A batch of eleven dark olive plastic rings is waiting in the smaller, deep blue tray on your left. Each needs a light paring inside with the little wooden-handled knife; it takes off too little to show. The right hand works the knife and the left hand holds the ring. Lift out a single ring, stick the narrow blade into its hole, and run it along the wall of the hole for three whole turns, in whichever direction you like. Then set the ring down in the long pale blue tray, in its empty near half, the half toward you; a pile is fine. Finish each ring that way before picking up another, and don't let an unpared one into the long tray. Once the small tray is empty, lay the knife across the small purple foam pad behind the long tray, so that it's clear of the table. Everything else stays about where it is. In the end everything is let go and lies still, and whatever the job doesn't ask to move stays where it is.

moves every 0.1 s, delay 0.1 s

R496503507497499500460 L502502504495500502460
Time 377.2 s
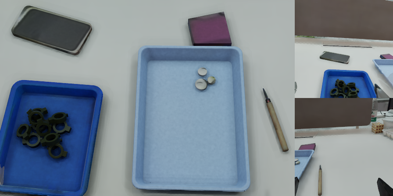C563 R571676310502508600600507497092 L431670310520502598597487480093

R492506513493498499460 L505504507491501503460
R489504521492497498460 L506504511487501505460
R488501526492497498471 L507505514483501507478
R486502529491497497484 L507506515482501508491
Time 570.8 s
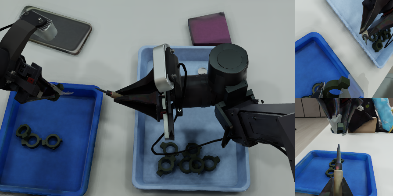C563 R479690345400503496496504600010 L459681345560580506564456437026

R489497499 L506488500502500493490
R490495500 L506488500502500494490
R490495501 L506489500501500494490
R492495500500499499491 L505490500501500495490
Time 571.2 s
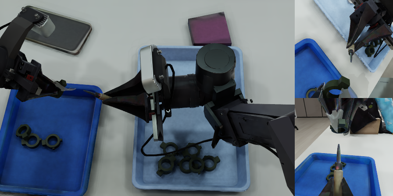C563 R475689345400503494494504600010 L460679345565575507562453438026

R493495500 L505490500501500495490
R493494500 L504489500502500495490
R492492500 L504489500502500495490
R494493500 L504491500501500495490
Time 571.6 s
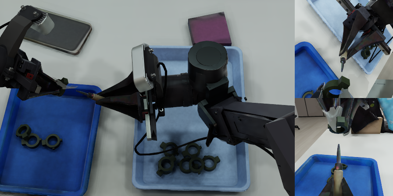C563 R472689344400504493493506600010 L461677345568573508560450437026

R497494501 L503493500501500496490
R499494501 L502494500
R499495501 L502495500
R499495501 L502494500
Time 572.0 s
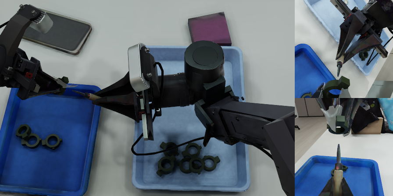C563 R471689344400504493493506600010 L462676345570571508559449437026

R499494501 L502494500
R500495500 L502496500
R500496500 L501497501
hold
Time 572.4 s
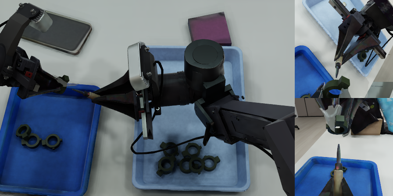C563 R471687344400504493493505600010 L462675345571570509558449437026

hold
hold
R497496499
R494493498
R491489498
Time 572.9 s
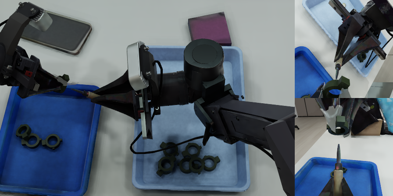C563 R471687344400504493493505600010 L462675345571570509558449437026

R490489499
R489493500
R489496500
R491502500
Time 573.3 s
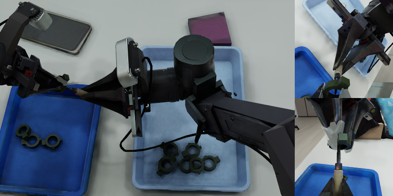C563 R467683343400503493493504600010 L462675345571570509558449437026

R493507500
R497507498
R501505494
R504502493
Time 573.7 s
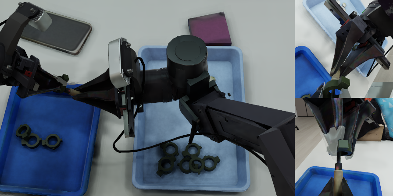C563 R464683343400503494494503600010 L462675345571570509559449437026

R505499493
R506496495
R507494497
R507494501
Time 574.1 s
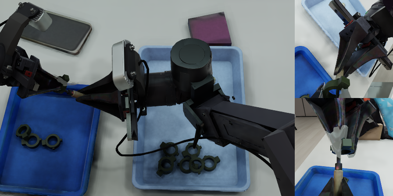C563 R466682342400504495495504600010 L463674345571570508558448437026

R506495504
R503498506
R502500508
R499503508 L499502499
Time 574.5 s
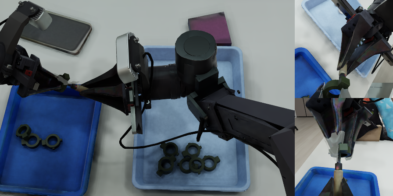C563 R467679344400504494494504600010 L463674346572569509558449436026

R497506508 L499503499
R496509506 L499502498
R495511505 L500501498
R494512502 L500500498
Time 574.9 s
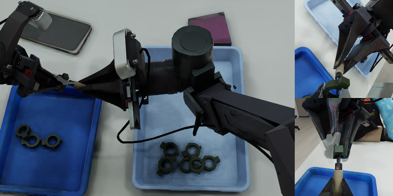C563 R466680345400503492493504600010 L462675346571570509559450437026

R494512499
R496510496
R498509493
R500506491 L502498500
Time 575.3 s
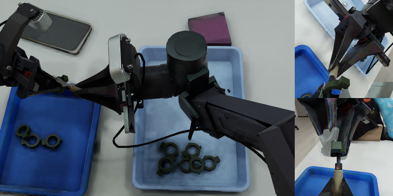C563 R464683344400503493493504600010 L462675345570571509559449437026

R501502491 L502498500
R504499491 L501498501
R505497492 L501498502
R506494495
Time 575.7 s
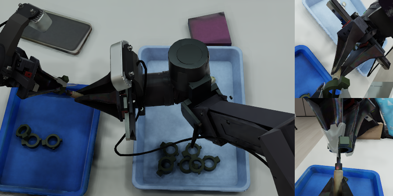C563 R465683342400504495495504600010 L462675345571570508558448437026

R507493497
R507494501
R506495504 L498501501
R503498507 L498502500
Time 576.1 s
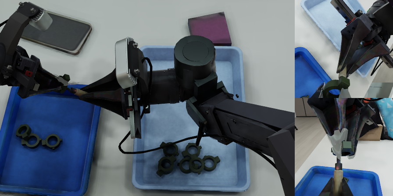C563 R467680342400504494495504600010 L463674345572569509558448437026

R501499508 L499502500
R499503508 L498502500
R497506509 L498502499
R496509507 L499502499
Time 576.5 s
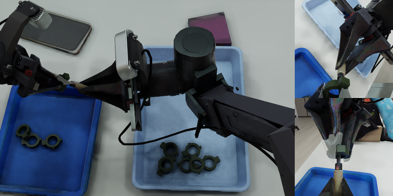C563 R467679345400503493493504600010 L463674346571570509558449436026

R495512505
R495512502 L501500498
R494511499
R496509496
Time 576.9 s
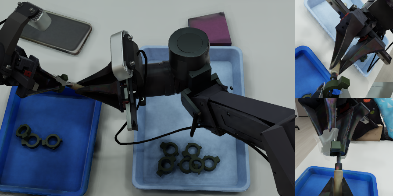C563 R465681345400503493493504600010 L462675345570571509559450437026

R497510493
R500507492
R502503491 L502499500
R504500491 L502498501
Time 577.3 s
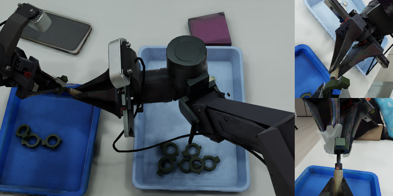C563 R464683343400503494494503600010 L462675345570571509559449437026

R505497492 L501499502
R506494495
R507493497
R506495501
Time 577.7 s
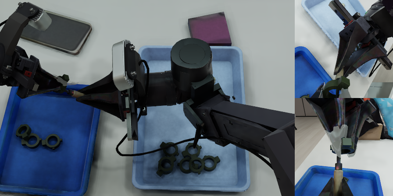C563 R466682342400504495495504600010 L463674345572569509558448437026

R506496503
R503498506
R502499508
R499502508
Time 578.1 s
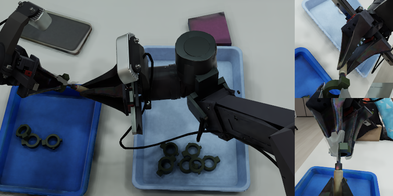C563 R468680344400504494494504600010 L463674345572569509558449436026

R497506508 L499502499
R496509507 L499502498
R495511505 L500501498
R494512502 L501500498
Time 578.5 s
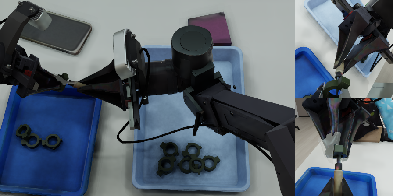C563 R466680345400503492493503600010 L462675346570570510559450437026

R494512498
R496510495
R498508493
R500506492
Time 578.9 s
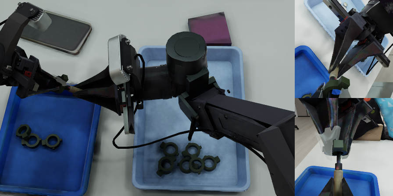C563 R464683344400503493493503600010 L462675345570571509559449437026

R502503491 L501498500
R504499491 L501497501
R505496492 L501498501
R506494495
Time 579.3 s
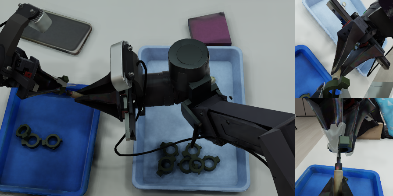C563 R465683342400504495495504600010 L462675345571570508558448437026

R507493498 L499499502
R506494501
R506495504
R503498506
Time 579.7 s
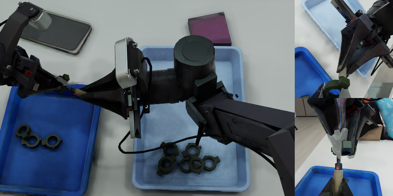C563 R467681342400504495495504600010 L463674345572569509558448437026

R502499507
R501501505
R501502503 L499502499
R501502503 L499502499
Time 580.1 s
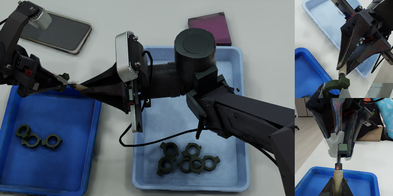C563 R467679344400504493493504600010 L463674346571569509558449437026

R501502503 L499502499
R501502502 L499502499
R501502501
hold
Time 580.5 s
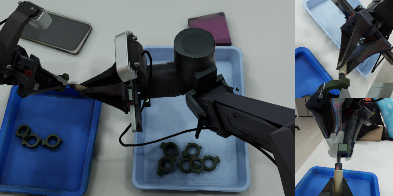C563 R467680344400504493493504600010 L462674346571570509558449437026

hold
hold
hold
R498505499
R496510498
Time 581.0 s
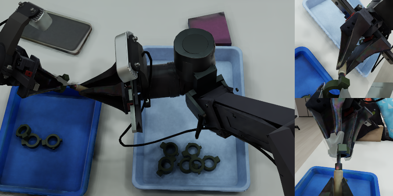C563 R467680344400503492493504600010 L462675345571570509558449437026

R502514498
R509517498 L501498501
R521515500499500500491 L509502499500498503490
R531512501499501500491 L518506496498496506490
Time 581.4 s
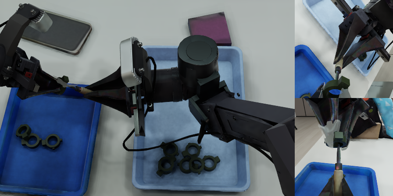C563 R470684345400503495495503600010 L462675345570571509559449438026

R523507500 L515505497499497505490
R522500500500502500491 L516507497499496507490
R526495499501503501491 L519510497498494509490
R533496503501504500491 L524511496498493510490
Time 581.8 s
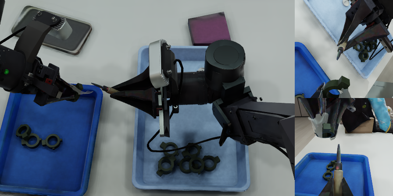C563 R480688347400503500500504600010 L468679343563578509566453441026

R536497505500505500491 L526511495498493510490
R535497503500505500491 L524512496498492511490
R532497502500504500491 L523512496498492511490
R532497503500504500491 L523513496497492511490
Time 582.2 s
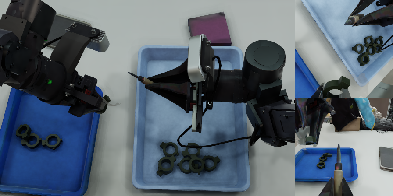C563 R495687351401503510510504599010 L478683339550586510576462447026

R534497503500504500491 L524513497497492511490
R533498502500504500491 L524513496497492511490
R533498503500504501491 L523514495497492511490
R533498503499504501491 L523514495497492511490
